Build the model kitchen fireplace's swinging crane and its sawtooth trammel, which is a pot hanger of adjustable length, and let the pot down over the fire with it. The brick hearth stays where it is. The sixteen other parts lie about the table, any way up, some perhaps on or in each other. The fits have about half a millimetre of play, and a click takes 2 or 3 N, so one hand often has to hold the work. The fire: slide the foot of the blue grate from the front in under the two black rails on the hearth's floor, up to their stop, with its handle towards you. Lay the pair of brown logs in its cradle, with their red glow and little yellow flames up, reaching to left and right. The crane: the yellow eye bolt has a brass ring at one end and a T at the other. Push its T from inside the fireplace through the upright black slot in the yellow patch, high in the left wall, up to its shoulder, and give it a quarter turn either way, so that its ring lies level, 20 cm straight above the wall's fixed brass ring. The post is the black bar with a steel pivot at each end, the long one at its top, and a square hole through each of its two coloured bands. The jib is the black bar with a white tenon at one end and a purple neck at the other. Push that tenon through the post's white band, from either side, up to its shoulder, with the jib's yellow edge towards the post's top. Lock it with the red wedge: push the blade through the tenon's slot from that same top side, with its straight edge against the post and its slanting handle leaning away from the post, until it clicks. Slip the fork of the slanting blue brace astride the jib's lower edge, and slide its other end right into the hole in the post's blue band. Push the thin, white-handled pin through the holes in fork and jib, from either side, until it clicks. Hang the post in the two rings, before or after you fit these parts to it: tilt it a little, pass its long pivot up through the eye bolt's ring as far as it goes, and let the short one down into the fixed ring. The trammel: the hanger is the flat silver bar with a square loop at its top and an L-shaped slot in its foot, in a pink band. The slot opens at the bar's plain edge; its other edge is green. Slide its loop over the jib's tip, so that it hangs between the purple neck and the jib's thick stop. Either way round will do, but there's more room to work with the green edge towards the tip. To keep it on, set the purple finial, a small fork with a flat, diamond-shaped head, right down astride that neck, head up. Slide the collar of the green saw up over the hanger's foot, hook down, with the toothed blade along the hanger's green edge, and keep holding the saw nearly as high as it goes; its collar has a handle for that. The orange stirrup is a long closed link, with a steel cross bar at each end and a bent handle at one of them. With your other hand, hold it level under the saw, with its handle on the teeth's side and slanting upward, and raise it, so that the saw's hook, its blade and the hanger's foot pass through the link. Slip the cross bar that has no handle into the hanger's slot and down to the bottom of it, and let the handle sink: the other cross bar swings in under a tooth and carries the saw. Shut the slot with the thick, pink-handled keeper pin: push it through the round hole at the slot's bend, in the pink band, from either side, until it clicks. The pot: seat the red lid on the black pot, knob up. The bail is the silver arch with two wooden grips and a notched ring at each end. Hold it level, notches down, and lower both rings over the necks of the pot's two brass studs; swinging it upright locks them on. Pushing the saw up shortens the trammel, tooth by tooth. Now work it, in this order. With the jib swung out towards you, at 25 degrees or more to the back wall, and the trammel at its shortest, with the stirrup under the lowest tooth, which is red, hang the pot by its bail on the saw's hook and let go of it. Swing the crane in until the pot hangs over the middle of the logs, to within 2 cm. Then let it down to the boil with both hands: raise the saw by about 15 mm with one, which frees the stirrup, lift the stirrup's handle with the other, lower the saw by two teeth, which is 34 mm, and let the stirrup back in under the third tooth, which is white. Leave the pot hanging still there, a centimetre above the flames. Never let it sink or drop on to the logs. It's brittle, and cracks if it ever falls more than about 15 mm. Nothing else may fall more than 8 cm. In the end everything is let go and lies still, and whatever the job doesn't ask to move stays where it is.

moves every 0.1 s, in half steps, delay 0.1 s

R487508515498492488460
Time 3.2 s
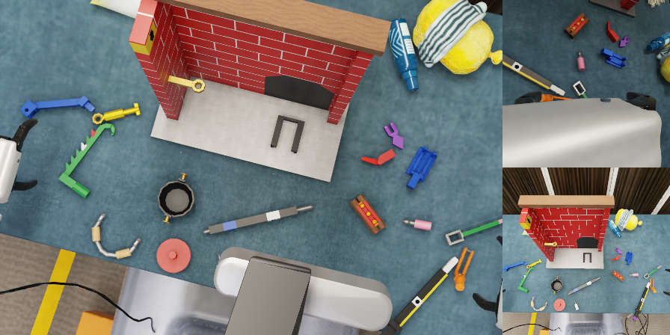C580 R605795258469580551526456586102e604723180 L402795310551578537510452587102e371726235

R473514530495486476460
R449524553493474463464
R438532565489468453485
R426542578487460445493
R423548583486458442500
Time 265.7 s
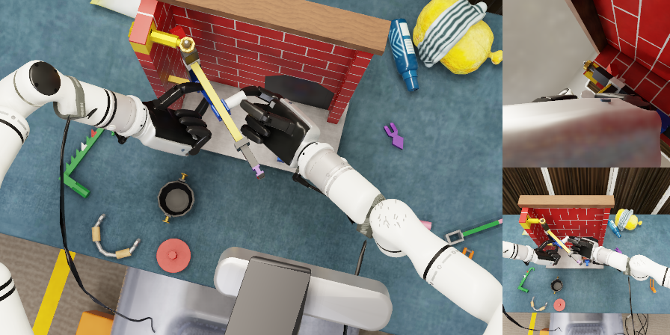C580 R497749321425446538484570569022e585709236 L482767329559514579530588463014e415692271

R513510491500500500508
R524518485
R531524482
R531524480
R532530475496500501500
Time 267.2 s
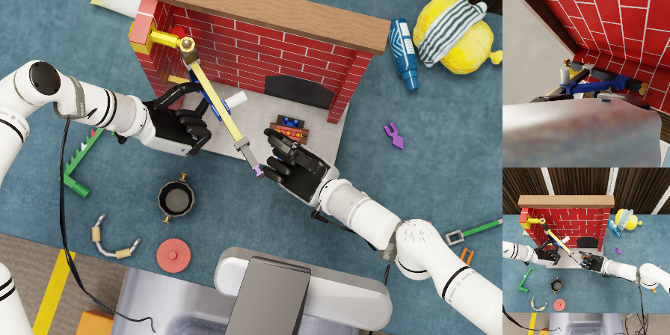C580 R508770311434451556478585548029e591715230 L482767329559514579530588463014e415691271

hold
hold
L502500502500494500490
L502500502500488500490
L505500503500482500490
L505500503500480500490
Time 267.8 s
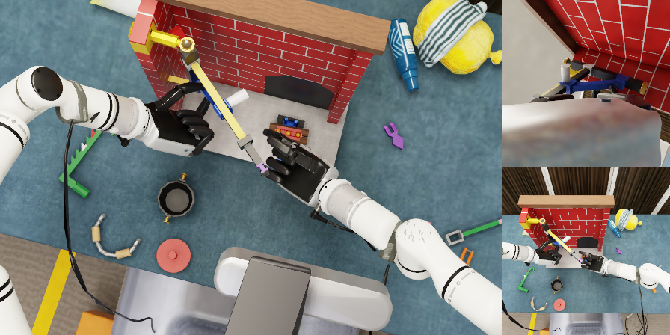C580 R508770311434451556478585548029e591715230 L483767330555514583532588464014e415690270

L505500503500482500490
L502498502500486500490
L502500502500494500490
L500500500
hold
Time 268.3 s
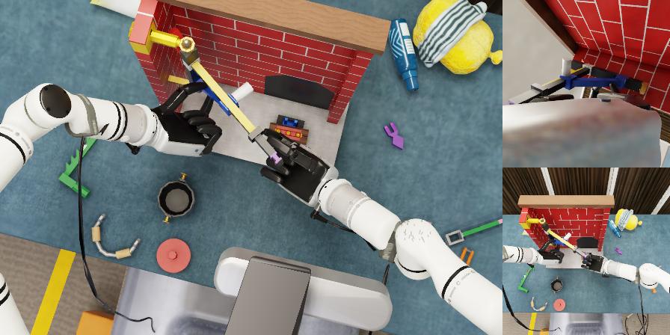C580 R508770311434451556478585548029e591715230 L484767330545514588536588468014e414686268

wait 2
L500500500500500500514
L500500498
L500500498500500500512
L500498498500500500505
L500498498500500500513
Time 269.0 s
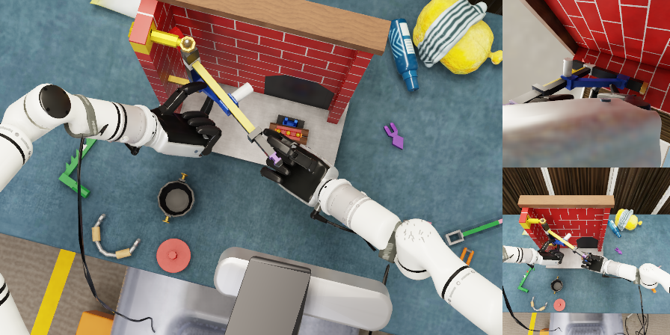C580 R508770311434451556478585548029e591715230 L483767330545514588535588468018e414686268

L499500496500500500512
R512510489504494489519 L493498485500500500508
R524522477508488478519 L487496476
R543540461513480463512 L482494473
R557550450515476452505 L484494471
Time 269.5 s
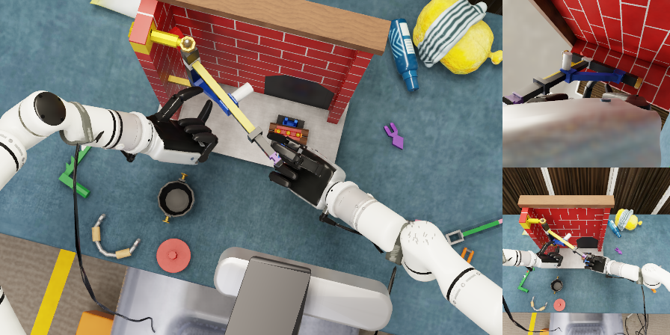C580 R511773308425456550484585551043e592712229 L482767326546514588535588467026e412684266

R579562446517472442500 L487496476
R589568444520468437500 L488496482
R597570446520468435500 L493498493
R600570448520470437500
R605566455520470437500
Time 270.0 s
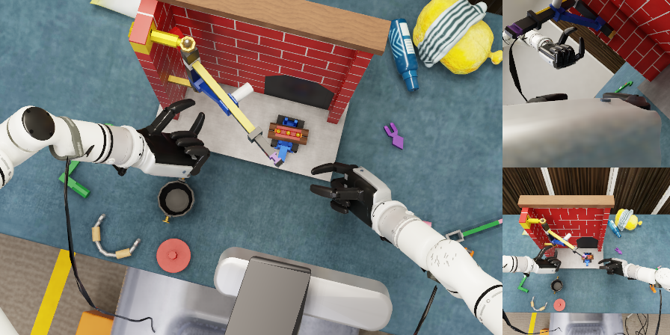C580 R531789294402497521512575565044e594702224 L479766321546514588535588467027e409681263

R608564456518470437500
R611560462520470437500
R609556464520468437500
R614554467520468437500
R614552469520468437500
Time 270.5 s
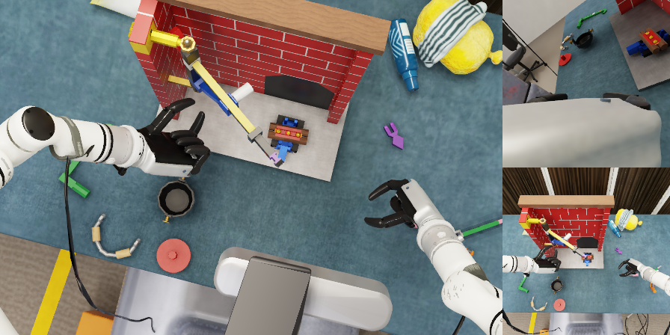C580 R558804284414550498527550583044e594698222 L479766321545514588535588468027e409681263

R613546471520470437500
R607546473520470437500
R601542476520470439500
R597540477520468439500
R586538479519472443500
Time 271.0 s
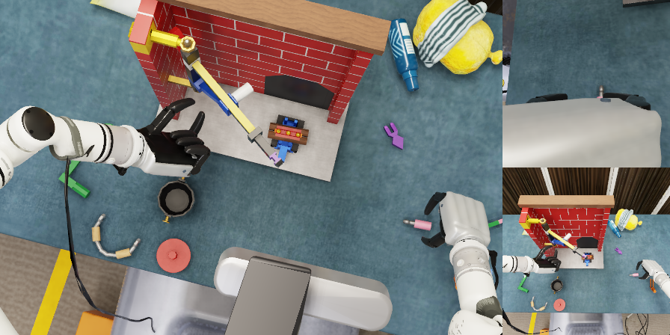C580 R586815278458590492519518596044e596704222 L479766321545514588535588468027e409681263

R572536482518474447500
R552536486514480458500
R540538488512484467500
R523536491508488478500
R513534493504494487500
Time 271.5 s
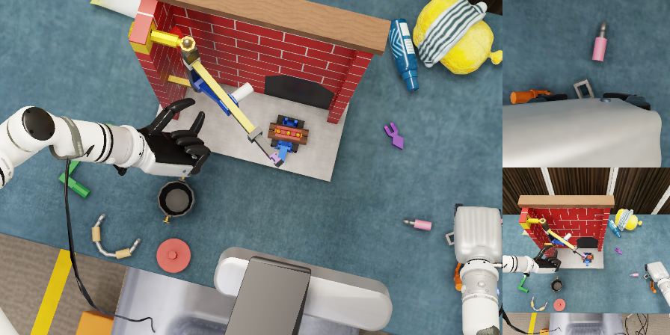C580 R601823275497600500503500600044e598720221 L479766321545514588535588468027e409681263

R504520497
R500508498
hold
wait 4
R500516498
R502528500
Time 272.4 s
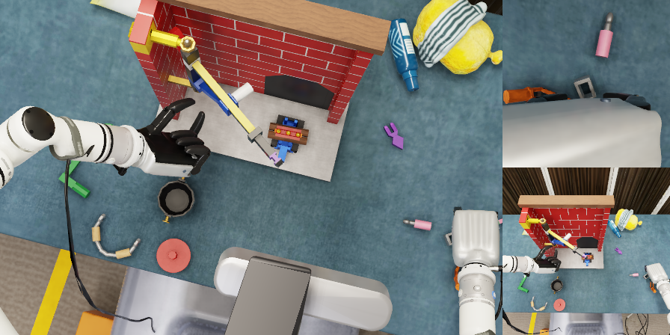C580 R602827274501600501501499600044e597725220 L479766321545514588535588468027e409681263

R500522498
R500518500
R498520500
R498522498
R498516498
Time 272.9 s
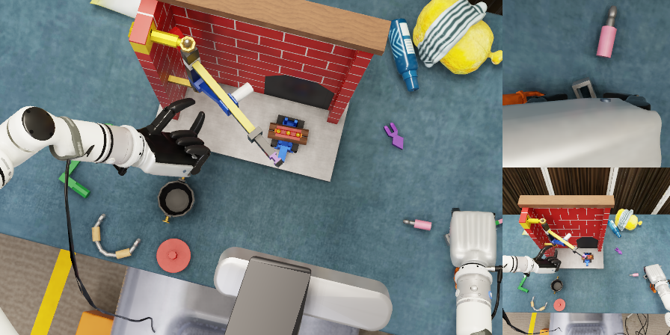C580 R603832274501600501502499600044e597730220 L479766321545514588535588468027e409681263

R498512500
R498514500
R498516500
R500510498
R498506498498498502495
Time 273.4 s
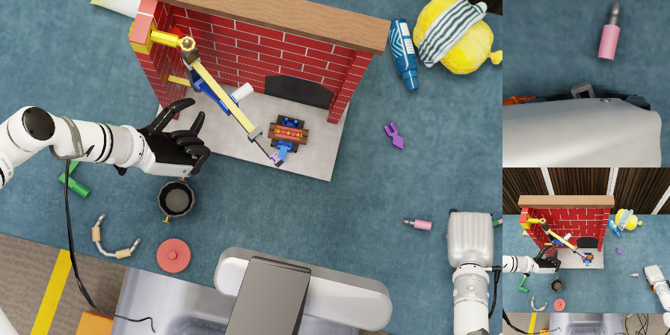C580 R603835274501600501502499600044e596733220 L479766321545514588535588468027e409681263

R498504500500498502495
R500502500500500500489
R500502500500500500491
R498504500500500500488
R498504500500500500492
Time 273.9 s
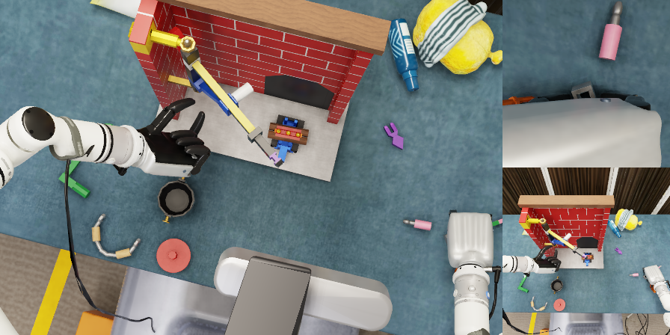C580 R603836274500600501501499600034e596734219 L479766321545514588535588468027e409681263

R498504498500500500472
R500500500500500500476
R500500500500500500480
R500500500500500500480
R500500500500500500480
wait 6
R500480500 L509506486489494496506
R498462500 L516514470476490493506
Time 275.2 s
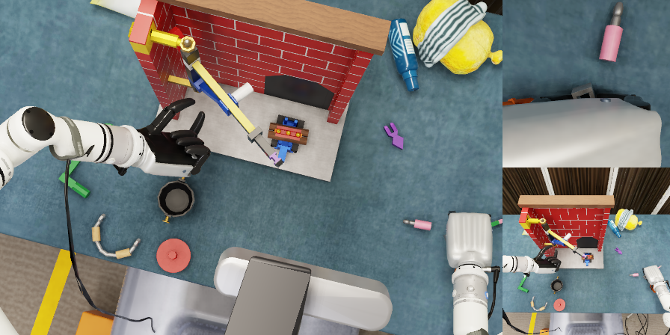C580 R602836274500600501501499600025e596733220 L479766321544515588536587467027e409681263

R480438504496512513490 L532528447459486488505
R460428504493524526490 L540536435446484484500
R429426510492536540490 L550544423437482480500
R406432511487546549490 L550548423433478479500
R389438516486548552490 L550552423431476479500
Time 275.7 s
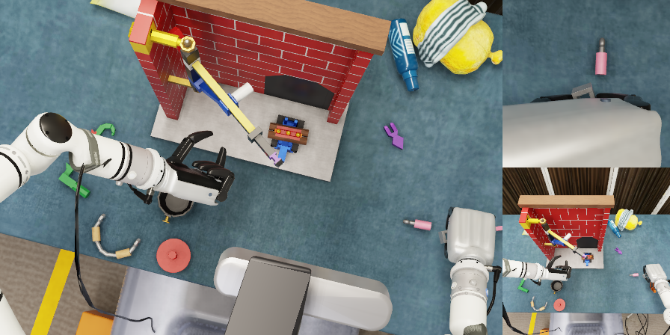C580 R594822274480598497522508597025e596716223 L488774307535548581554561441029e412687267

R382442520486548552490 L550552425430476477500
R378448524486550552490 L547556429430476477500
R377450527484550552490 L544558432429476480500
R374454531484548552490e453444528 L540560443435478480500
R374456535486548552490e454454523 L535558450441480481500
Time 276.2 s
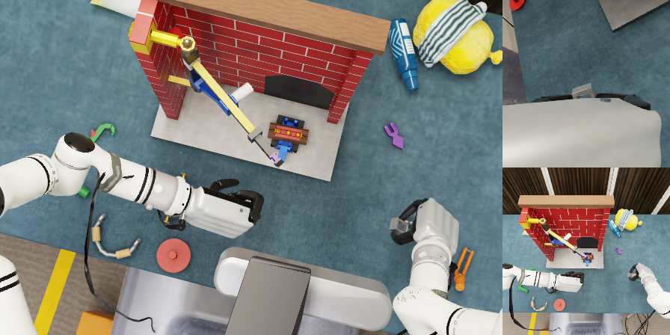C580 R566810278438578504553539575025e586698233 L500788289533582546575508434029e413705274

R375460539486550552490 L527560464452482485500
R378464543485550550490 L524560475463486487500
R379468547485550550490 L518548488478492492500
R379474549483548550490 L514536497489496496500
R391480546485544548490 L507518503
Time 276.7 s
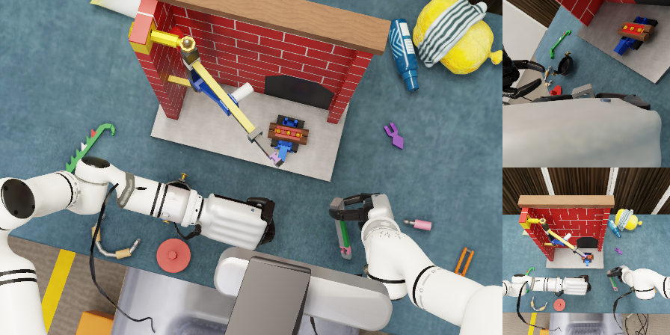C580 R536802286417548529555573540025e575692239 L506801282538590522581479445029e415725276

R405486545488542543490 L500508502
R426494537489534535490
R439498531490528531490
R460500524494520522490
R473502518497514515490
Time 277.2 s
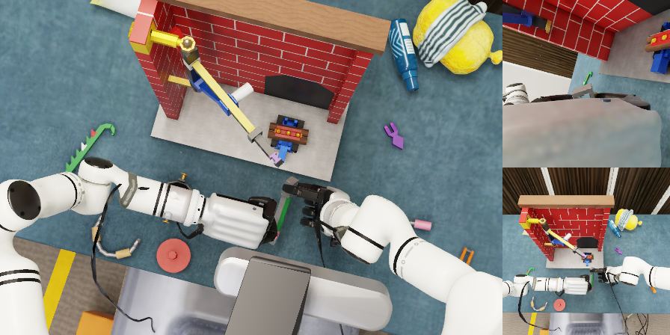C580 R517800295417525551538591517025e572698243 L506803283538590521581478446029e416728276

R488500511497508507490
R495500503
Re506508499
Re506508499
hold
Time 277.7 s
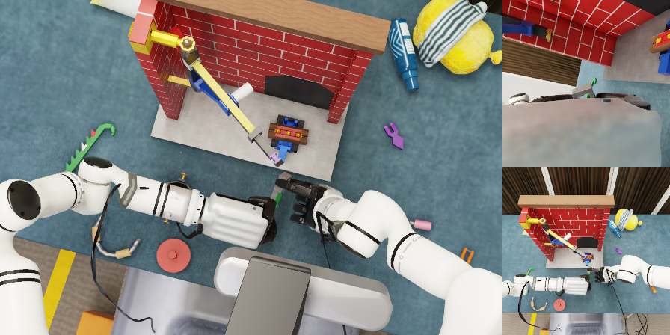C580 R514800297419522554534593514025e572700244 L506803283538590521581478446029e417728276

hold
hold
L506510501
L511520504500500502500
L509514502
L511512502
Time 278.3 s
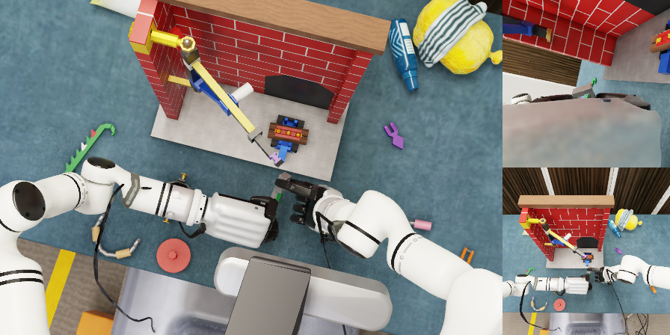C580 R514800297419522554534593514025e573701244 L507805283537590521582479446029e418730275

L511514504500498502500
L511516504
L509510504
L509508502
L509508502500500502500
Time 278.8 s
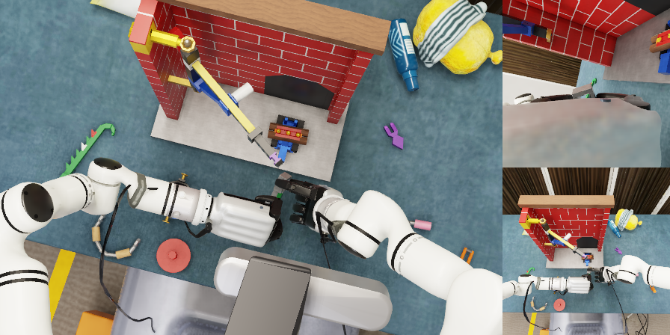C580 R514800297419522554534593514025e573701244 L509808284536591521582480447029e420732275

L509508502
L507506503500500502494
L504506501500500500494
L504504501502500500488
L504502501500500500491
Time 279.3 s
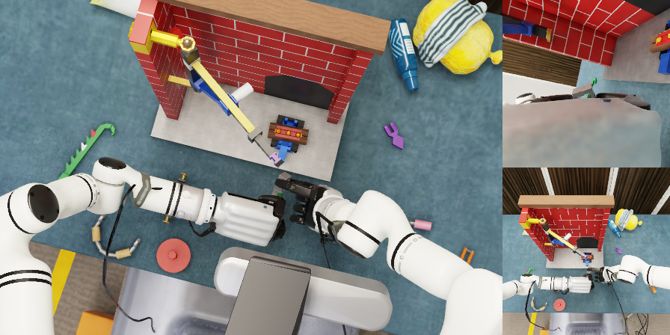C580 R514800297419522554534593514025e573701244 L510810284535591521583480447027e421734275

L502502502500500500479
L502500502500500500483
L502498500500500500487
L502498500502500500487
L502498500502500500487
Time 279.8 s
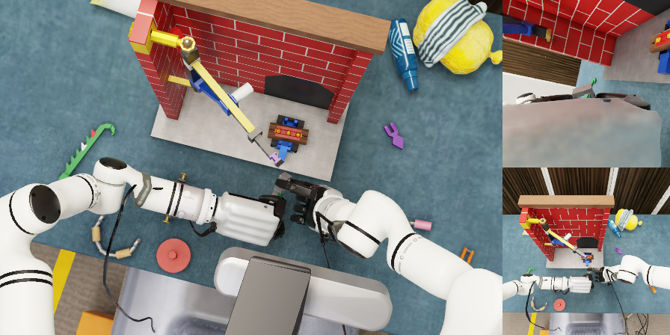C580 R514800297419522554534593514025e573701244 L510810284535591521583480447017e421734275

L500498502
L500498502
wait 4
R498500500500500500514
hold
hold
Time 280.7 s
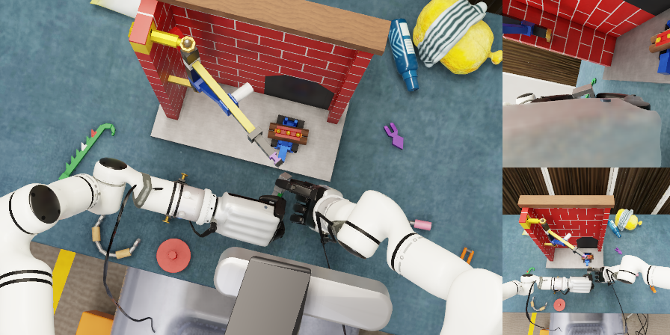C580 R514800297419522554534593514026e573701244 L510810284535591522583481447017e421734275

R500500500500498500493
R502500500500500500492
hold
hold
hold
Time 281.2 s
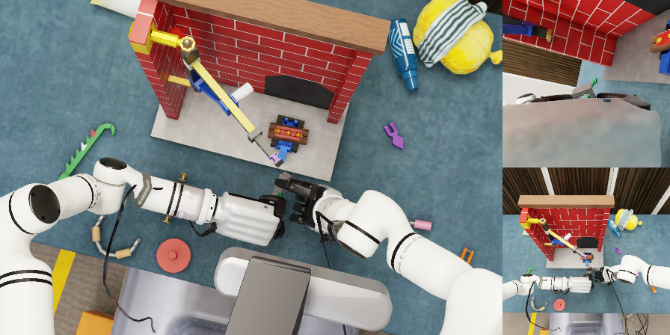C580 R514800297419521555534593514026e573701244 L510810284535591522583481447017e421734275

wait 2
R502500500500500500511
R504500497500500500511
R504500497500500500514
R504500497500500500513
R519492504500500500508
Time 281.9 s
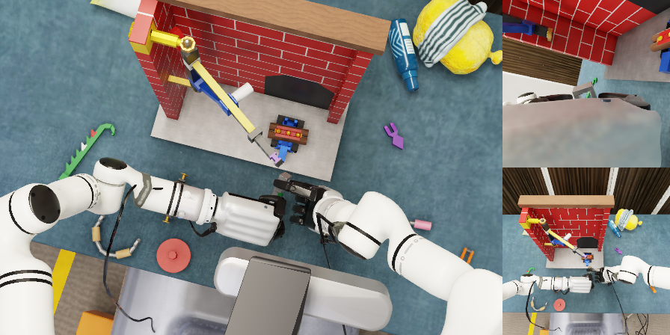C580 R514800296419521554533593514033e573701243 L510810284535591522583481447017e421734275

R536488509
R550484515
R550482515
R547490511
R546498505498504498500
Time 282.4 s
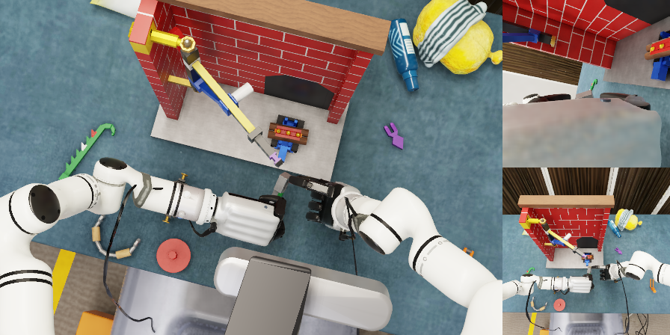C580 R522797297418521553533593514036e578700240 L510810284535591522583481447017e421734275

R538522486494504499500
R530538476490506500500
R522548467487506498500
R516548468487504498500
R512540479492502500500e510530498 L508480500511502494490
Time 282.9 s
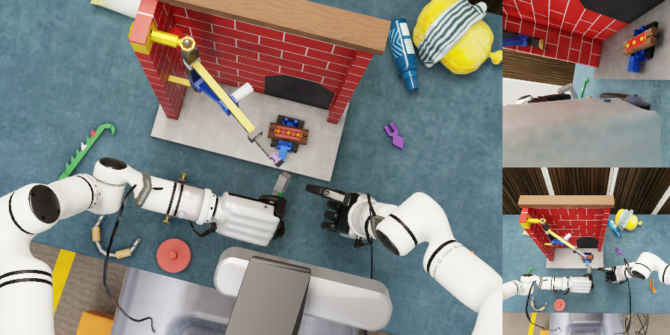C580 R529804293420525555534594507036e582703238 L510810284535591522583481447017e421734275

R509532486494502499500e510528498 L515458501522506487490
R505516495 L524428499536508478490
R502506500 L529408500547510472490
L532390496555514467490
L531382500560514464490
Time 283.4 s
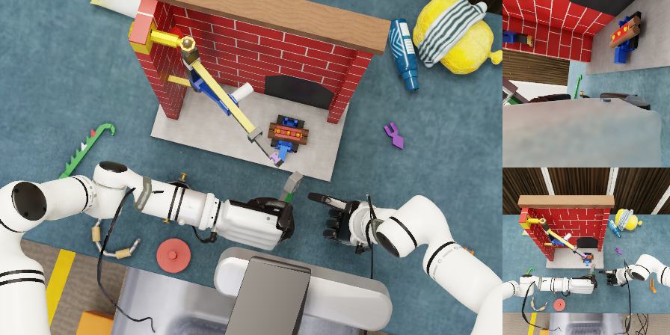C580 R530809291421527554534594503036e583707238 L516794285552572546576486436017e418730275

L523386502555514467490
L515396505551512469490
L499422516540510476490
L485442527529508482490
L480468533518504490490
